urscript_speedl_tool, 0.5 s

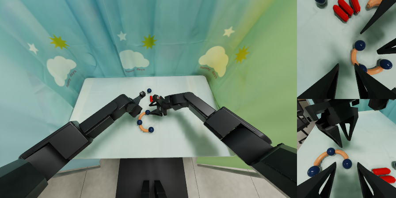R 13 564 254, -83 56 -2, 2 6 100, 52. L -72 569 246, 22 96 18, 72 -4 -69, 39. Base. Camera 629, 0 87 50, 100 0 0

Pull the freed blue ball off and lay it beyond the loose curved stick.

speedl(in_tool([-0.010, -0.002, 0.013, 0.01, -0.01, 0.01]), a=5) # right
rq_move(118) # right
speedl(in_tool([-0.004, 0.007, 0.014, 0.00, 0.00, 0.01]), a=5) # left
rq_move(157) # left
set_base([0.000, 0.000, 0.000])
